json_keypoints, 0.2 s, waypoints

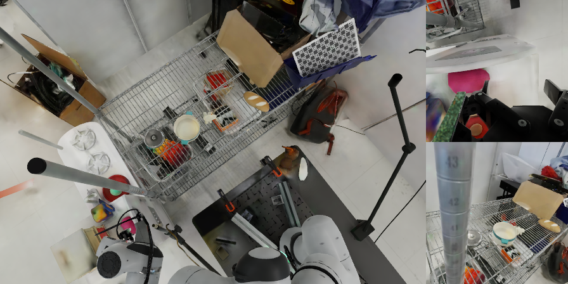R 352 545 119, 4 4 -100, -99 13 -3, 88. Camera 313 212 1271, 19 -13 -97, -54 -84 0
{"arm": {"points": [347.6, 540.0, 238.6, 405.6, 537.7, 120.6, 298.8, 552.1, 117.1]}}

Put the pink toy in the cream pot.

{"arm": {"points": [404.0, 544.5, 234.2, 468.8, 544.6, 119.9, 362.5, 552.5, 109.8]}}
